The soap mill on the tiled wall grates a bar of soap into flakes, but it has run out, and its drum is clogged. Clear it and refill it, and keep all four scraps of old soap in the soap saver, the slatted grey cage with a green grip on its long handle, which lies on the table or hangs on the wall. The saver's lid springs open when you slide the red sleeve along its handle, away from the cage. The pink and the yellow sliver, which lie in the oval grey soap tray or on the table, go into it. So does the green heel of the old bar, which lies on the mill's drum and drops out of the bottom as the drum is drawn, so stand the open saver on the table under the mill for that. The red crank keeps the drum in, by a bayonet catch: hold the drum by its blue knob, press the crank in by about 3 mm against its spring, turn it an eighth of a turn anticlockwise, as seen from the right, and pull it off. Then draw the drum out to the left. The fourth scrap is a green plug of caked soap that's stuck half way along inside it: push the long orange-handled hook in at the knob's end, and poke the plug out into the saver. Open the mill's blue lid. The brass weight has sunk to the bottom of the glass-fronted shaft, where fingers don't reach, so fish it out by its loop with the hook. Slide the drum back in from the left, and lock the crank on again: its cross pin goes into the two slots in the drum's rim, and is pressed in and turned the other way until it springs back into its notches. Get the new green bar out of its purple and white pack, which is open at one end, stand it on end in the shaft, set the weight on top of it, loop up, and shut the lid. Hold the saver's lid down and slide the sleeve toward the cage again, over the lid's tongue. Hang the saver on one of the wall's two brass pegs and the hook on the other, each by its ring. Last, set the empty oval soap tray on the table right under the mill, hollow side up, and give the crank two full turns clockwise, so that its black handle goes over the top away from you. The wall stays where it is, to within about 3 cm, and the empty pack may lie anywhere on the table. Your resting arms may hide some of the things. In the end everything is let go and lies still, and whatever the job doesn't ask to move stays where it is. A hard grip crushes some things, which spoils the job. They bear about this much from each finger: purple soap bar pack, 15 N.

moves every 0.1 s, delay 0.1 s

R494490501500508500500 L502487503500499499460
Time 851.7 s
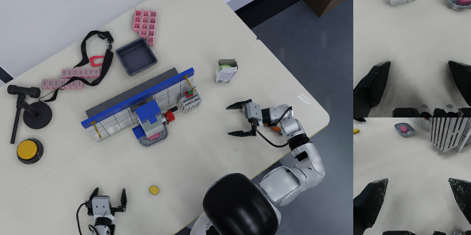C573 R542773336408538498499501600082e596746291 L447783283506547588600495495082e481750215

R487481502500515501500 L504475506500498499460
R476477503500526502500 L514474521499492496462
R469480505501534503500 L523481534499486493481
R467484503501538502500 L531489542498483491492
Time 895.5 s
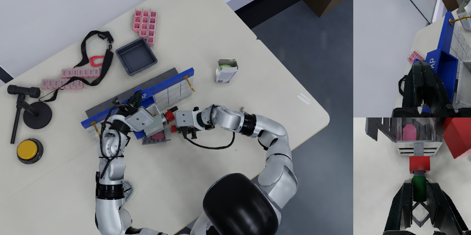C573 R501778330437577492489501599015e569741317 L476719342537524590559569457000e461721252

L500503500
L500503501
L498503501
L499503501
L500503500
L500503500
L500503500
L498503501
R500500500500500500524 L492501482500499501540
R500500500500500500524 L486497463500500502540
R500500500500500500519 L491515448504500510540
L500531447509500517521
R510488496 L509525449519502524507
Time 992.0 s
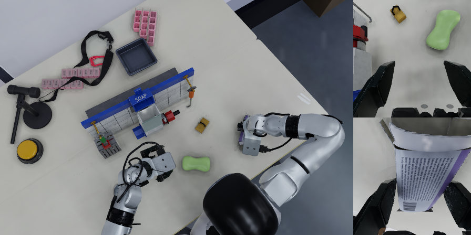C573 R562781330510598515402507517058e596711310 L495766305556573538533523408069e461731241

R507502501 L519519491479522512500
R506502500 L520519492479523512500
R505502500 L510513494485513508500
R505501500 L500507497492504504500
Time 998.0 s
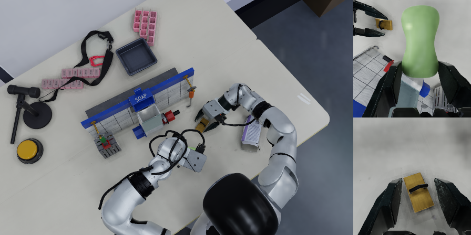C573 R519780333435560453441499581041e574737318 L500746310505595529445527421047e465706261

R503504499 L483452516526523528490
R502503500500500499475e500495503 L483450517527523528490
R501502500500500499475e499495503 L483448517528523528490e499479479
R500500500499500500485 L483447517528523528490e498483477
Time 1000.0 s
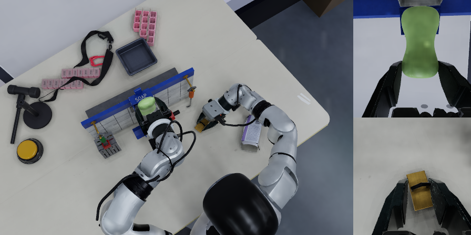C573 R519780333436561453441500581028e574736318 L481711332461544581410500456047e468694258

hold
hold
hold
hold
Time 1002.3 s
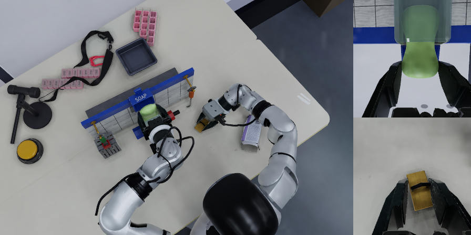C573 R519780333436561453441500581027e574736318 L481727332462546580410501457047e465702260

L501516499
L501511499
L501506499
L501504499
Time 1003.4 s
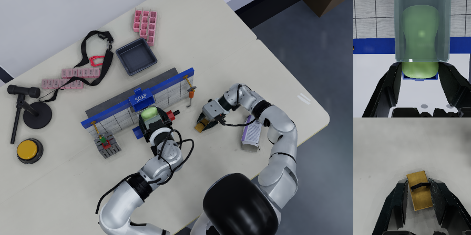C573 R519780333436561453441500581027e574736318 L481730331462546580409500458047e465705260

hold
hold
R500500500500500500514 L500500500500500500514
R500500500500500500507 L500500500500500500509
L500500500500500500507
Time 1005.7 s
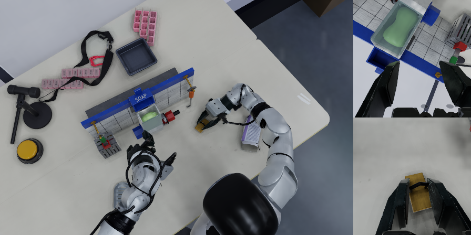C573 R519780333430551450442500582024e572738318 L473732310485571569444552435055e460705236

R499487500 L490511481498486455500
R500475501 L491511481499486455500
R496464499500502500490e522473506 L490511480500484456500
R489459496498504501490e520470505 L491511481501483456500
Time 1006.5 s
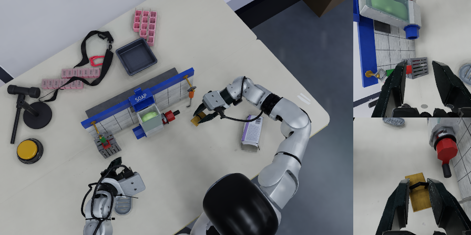C573 R513757333424552460453500588024e581723320 L462742295522564574542562434034e465704217

R473448494499514501490 L489519480507467466500
R474449494499514501490 L490521480507465468500
R474449495499514501490 L489523479507463471500
R475450496499514500490 L489525478507461472500
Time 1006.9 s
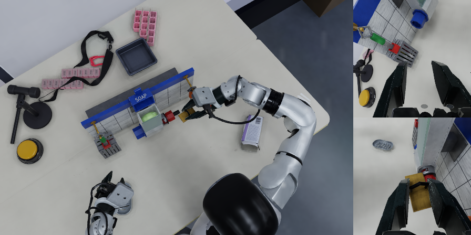C573 R503738331418551473469499595024e579715321 L456749288509551586583544465034e469701213

R473453497499516500490 L489526476507460473500
R470457496499518500490 L488527475506459473500
R469473497499512499490 L487528473505459473500
R469485499499506499490e463499507 L487529473505459473500
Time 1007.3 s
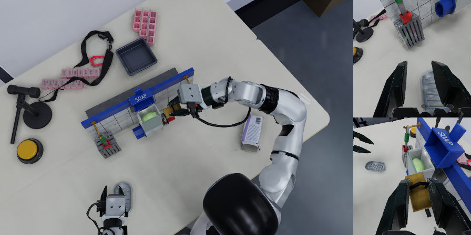C573 R491723328415551486483499599024e571711324 L452757280482545587598518511034e469702212

R471498506500502500490e468503504 L487530472505459473500
R473502506501498501490 L487531471504459474500
R474501511503497502490 L487531469504459474500
R472502506502494502490 L488531468504459474500
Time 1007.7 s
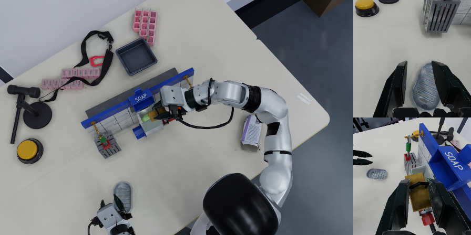C573 R481725327416552481480503598024e560711325 L447766273457548576583488555034e467707213

R482499507503497502490 L492522476502472482500
R492497508503500502490 L496513484499485491500
R498495506503501502490 L500507490498495496500
R497493504502501502490 L503506492498498497500
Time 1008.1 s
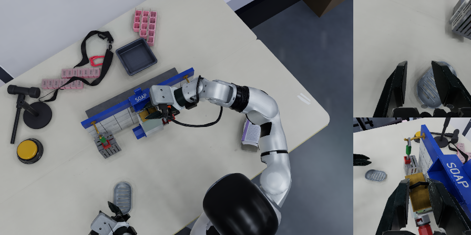C573 R477726328417552479477502597024e556711325 L444771268446552566565476572034e466710214

R498493503502501502490 L504506493498498497500
R498493504502501502490 L503505493498498498500
R498495502 L502504495
R498496502 L502503497
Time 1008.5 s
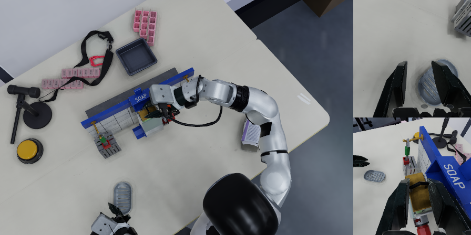C573 R477726329417552480477501597024e556711325 L445772267446554565564475573034e466710214

R499497500 L501502498
hold
hold
hold
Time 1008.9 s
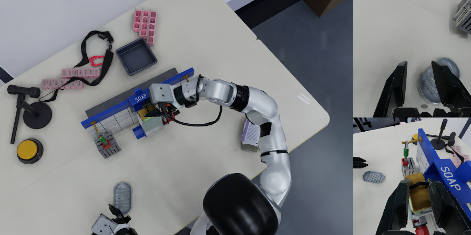C573 R477725329416551481478500597024e555711325 L445772266446555564563476574034e465712214

hold
R500501500 L506503499500493500494
R500503500500499500490 L512507497500485499494
R500504500499498500490 L517508497501480499500
R501506501 L515506494501478501500
R501506501 L512506495501480502500
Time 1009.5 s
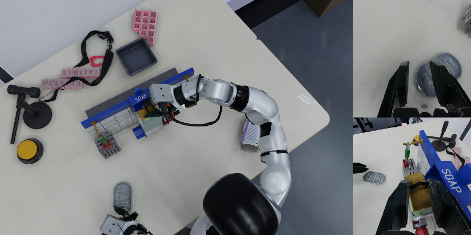C573 R477724329416550479476500597024e555711325 L450776265437556553549476584028e464719216

R501505501 L510507497502483502500
R501506501 L503507498501490502500
R501509501 L499507499501495502500
R501511501 L497508500
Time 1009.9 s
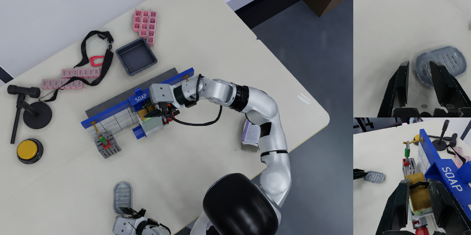C573 R477726329416550479476501597024e556711325 L453780263427555541533476591028e465730219

R500510501 L499511501e506511496
R500510500 L499506501e505507494
R500510500 L498502501
R501511500 L498499503
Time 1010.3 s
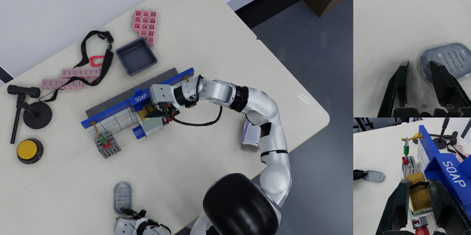C573 R477728329416550478476501597024e556713325 L453782263427555541533476591028e466733218

R501511501
R501510501 L500500501500500500471
R500510501 L500500500500500500471
R500510501 L500500500500500500485
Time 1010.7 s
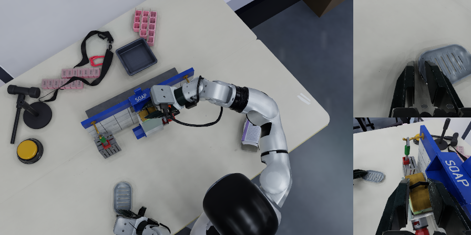C573 R477728329415549478475501597024e557713325 L453782263427554541533475591002e466733218

R500510501
R501510501
R501510501
R500510501
R500510501
R501510501
R500510501
R500510501
R501510501
R501510501
R500510501
R500510501500501497490
R501510501
R501510501
R500510501
R500510501
R502510501500501497490
R503510501500500497490
R504510501500500497490
R505510502499501496490
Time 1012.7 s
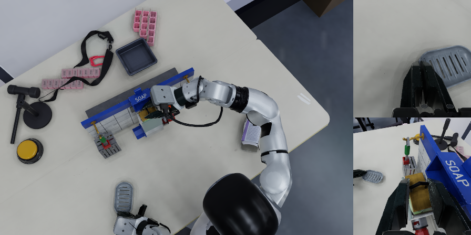C573 R477729329416549478475500597024e557713325 L453782263427554541533475591002e466733218

R503509502499501497490
R502507501
R501507501
R501508500
R501507500
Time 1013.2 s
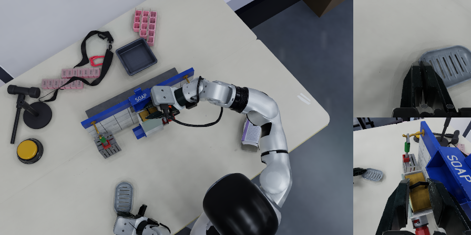C573 R477730329416550478475501597024e557714325 L453782263427554541533475591002e466733218

R501506500
R501506500
R501506500
R501506500
R501506500
R501505500
R501505500
R501505500
R501505500
R501505500
R501505500
R501504500
R501504500
R501504500
R501504500
R501504500
R501504501
R501504500
R501504500500500499514 L500491500
R501504500500500499510 L500482500
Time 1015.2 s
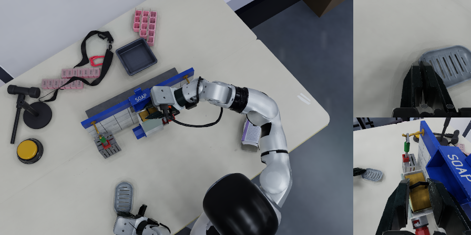C573 R477730329416550478475501597025e557714325 L453782263427554541533476591002e466733218

R501504501500501498506 L507480514501507500498
R501503503 L514482529502514500498
R510493506 L520490541502520500498
R519484510 L522496543500522500498
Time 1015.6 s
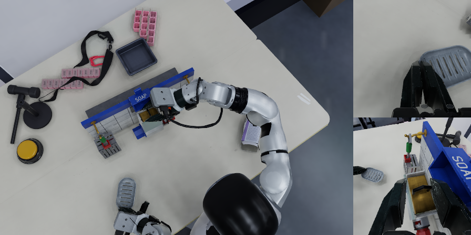C573 R478730328417550477474501597031e558713325 L456776270433555550545476586002e464730220

R519469512500507501468 L524499545500524500498
R512454512500514505468 L524500545500524500498e498506514
R493450514500520509482 L524501545500524500498e498506515
R480456521500525510500 L522499547501524501498
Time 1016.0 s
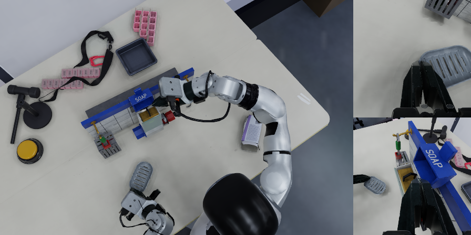C573 R483723335415552490488500599000e559710325 L465777283448556565565477572002e463731225

R470471534500525510500 L521496550502524501498
R468481543500524509500 L521497548501523501498
R479487533500516507500 L521497547501523501498
R492487520502509505500 L521497547501523501498
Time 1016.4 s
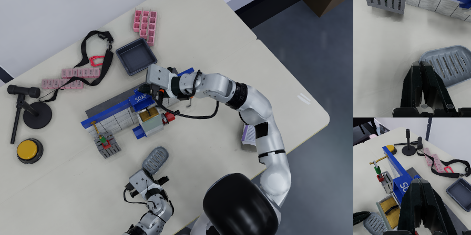C573 R473717344412547512515501599000e551708324 L473778300470556577583476550002e462732233

R499487507502502504500 L512496531501515501498
R498486501502500504500 L503495516502506500498
R498486500502499504500 L498493507
R497485499502499504500 L497491508504500500498
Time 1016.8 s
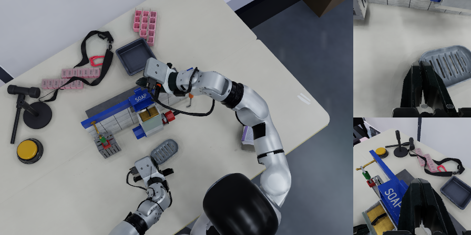C573 R472717348413546518521501598000e549708324 L478779308484558580591477535002e462732239

R498489499502499504500 L497491507504499501498
R499494500 L497491507504499501498
R500497499 L497492506503499501498
L499493505
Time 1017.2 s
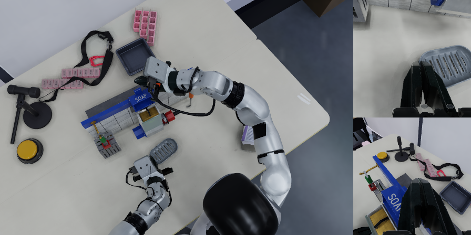C573 R472714347411543518520500598000e549707324 L478778309483557581590476536002e462732239

L500496503
hold
hold
hold
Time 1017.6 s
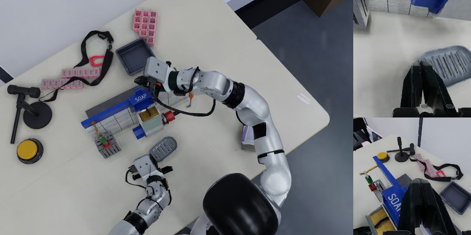C573 R472714347411542518520500598000e549708324 L478777309483556581590477536002e461732239

hold
R499512500
R499523500499501500500
R499524496499500500500
R500517493500498501500
R502500486500495501500
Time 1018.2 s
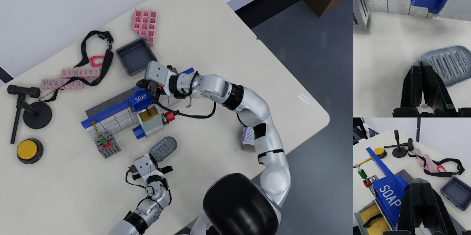C573 R472722348412544519521500598000e551712324 L478777309483556581591477535002e461732239

R506487481500492501500
R509485474499491499500
R509484471499490500500
R510488468499490500500
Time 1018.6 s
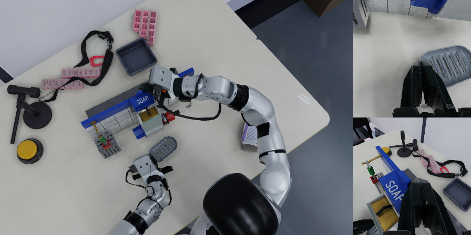C573 R476718342411543513514500599000e555712325 L478777310483556581591477535002e461732239

R512492469499490500500
R512498468499490500500
R513504469499490500500
R512509470499491500500
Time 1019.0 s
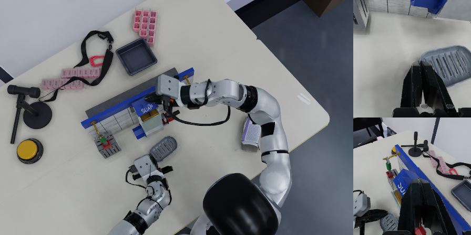C573 R480717333410543504504500600000e559713325 L478777310483556581591477535002e461732239

R512511472499491500500
R508511479499493500500
R506510486500494501500
R504509490500496501500 L496502508
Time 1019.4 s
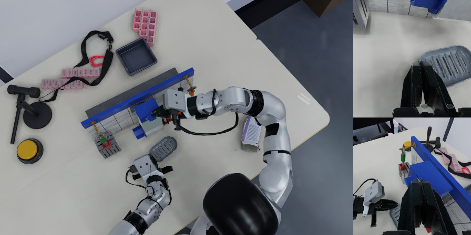C573 R483721326410543496496500600000e563716325 L478777310483556581591477535002e462732240

R504509492500497501500 L491504516
R501505495 L487507521500499499498
R501504498 L484508520
R501504500 L485507520
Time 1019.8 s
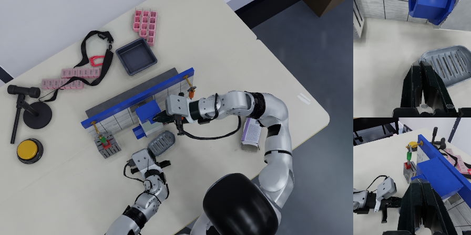C573 R484723323409541493492500600000e565718325 L475778316483554582591476534002e462733244

R501504501 L485507519
R501504501 L486506517
R501504501 L486505516e505507508
R501504501 L489506512e505509505
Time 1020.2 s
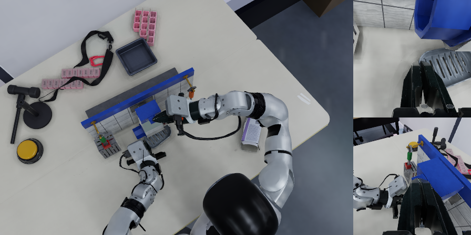C573 R484723322409541492492501600000e565718325 L472780323484555582591475535002e464734248

R501504501 L490508509
R501504501 L492505505
R501504501 L496503502
R500503501 L497501500
